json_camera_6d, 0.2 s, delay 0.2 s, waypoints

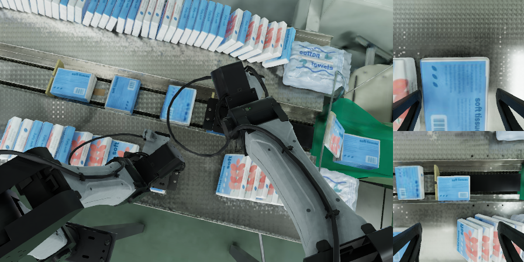R 94 -25 705, 8 -6 100, 98 21 -6, 97. L -109 95 824, 6 -5 100, 97 22 -5, 98. Camera 901, 0 -27 -96
{"right": {"position": [0.094, -0.025, 0.705], "rotation": [0.206, -0.976, -0.073, 0.975, 0.211, -0.063], "gripper": 0.097}, "left": {"position": [-0.109, 0.095, 0.824], "rotation": [0.218, -0.974, -0.065, 0.974, 0.221, -0.047], "gripper": 0.098}}

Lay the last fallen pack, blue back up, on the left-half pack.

{"right": {"position": [0.094, -0.025, 0.706], "rotation": [0.211, -0.975, -0.071, 0.974, 0.216, -0.065], "gripper": 0.098}, "left": {"position": [-0.111, 0.099, 0.834], "rotation": [0.220, -0.973, -0.076, 0.973, 0.224, -0.050], "gripper": 0.070}}
